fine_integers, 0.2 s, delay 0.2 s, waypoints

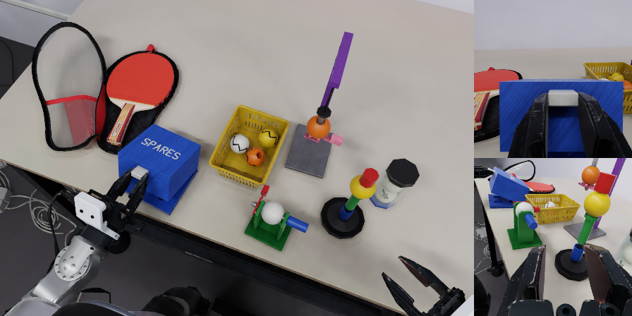R 279 -216 133, 45 89 -11, 89 -43 16, 31. L 253 219 101, 100 -2 8, -2 -100 2, 22. Camera 74 -59 687, 43 21 -88, 44 -90 0
27875,-21618,13341,-15924,-11730,-15776,3150,25307,21867,10094,21070,-6,22915,2203

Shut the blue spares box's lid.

27894,-21562,13344,-15997,-11655,-15765,3156,22972,21709,6111,21490,-171,22566,1174
